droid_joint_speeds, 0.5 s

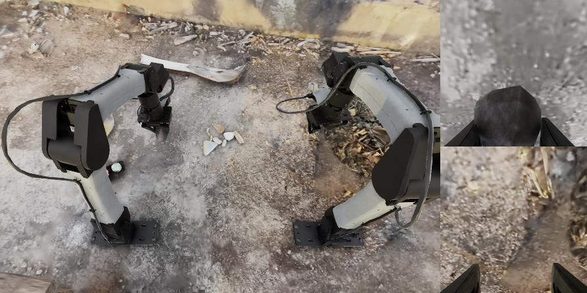R joints 3 96 81 -75 1 -8, 300 -297 134, 0 -1 -100, 19 -98 1, 53. L joints -14 112 86 -68 0 -13, 340 228 70, -6 3 -100, -2 -100 -3, 44. Camera -70 0 733, 46 2 -89, 1 -100 -2

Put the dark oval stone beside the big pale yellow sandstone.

[0.44, 0.18, 0.16, 0.02, 0.00, 0.33, 0.60, 0.38, 0.12, 0.18, -0.06, 0.00, 0.34, 0.62]
